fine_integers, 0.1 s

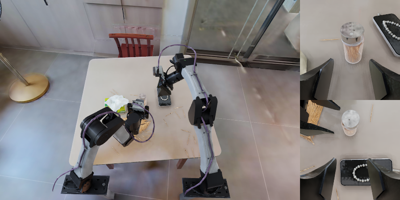R 476 -61 127, -7 79 -61, 100 7 -2, 57. L 417 44 54, 99 -14 -6, -14 -99 -2, 64. Camera -101 -18 869, 57 1 -82, 2 -100 1
47637,-6070,12674,-16108,-17102,-7676,5727,41674,4354,5388,22249,-1811,20882,6413

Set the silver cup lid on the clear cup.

47460,-5602,13137,-15838,-16978,-7844,5778,41292,4269,5781,22310,-1647,20788,6354
